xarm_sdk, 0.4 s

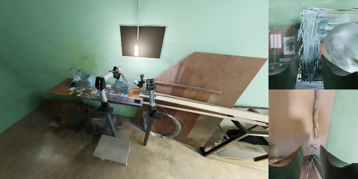R 479 -107 93, 34 46 -82, 91 4 40, 31. L 447 251 245, 79 3 -61, -11 -97 -20, 39. Camera -632 -168 934, 77 11 -63, 14 -99 0
right.set_servo_cartesian([479.1, -107.3, 92.7, 153.8, -24.0, 104.1])
right.set_gripper_position(302)
left.set_servo_cartesian([446.7, 250.6, 245.2, -162.2, -50.1, -20.6])
left.set_gripper_position(386)

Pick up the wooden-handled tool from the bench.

right.set_servo_cartesian([498.2, -97.7, 77.2, 153.1, -23.6, 104.4])
right.set_gripper_position(293)
left.set_servo_cartesian([446.8, 250.7, 245.3, -162.2, -50.1, -20.6])
left.set_gripper_position(376)
